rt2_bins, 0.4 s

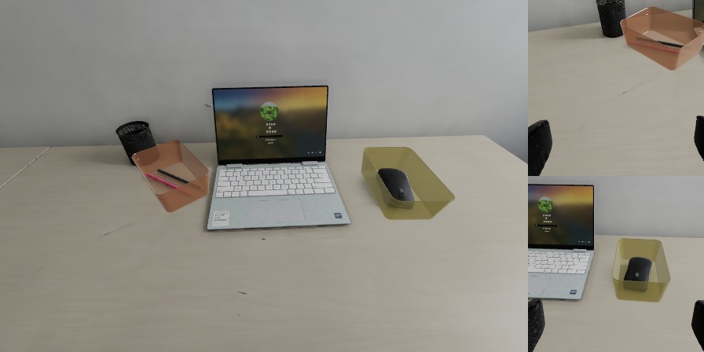R 190 -278 215, 95 9 -29, 10 -100 0, 100. L 176 314 182, 90 6 -43, 2 -100 -10, 100. Camera 96 1 392, 77 1 -64, 0 -100 -1

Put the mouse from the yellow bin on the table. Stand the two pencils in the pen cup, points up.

0 144 127 127 126 162 124 0 144 113 128 147 170 97 18
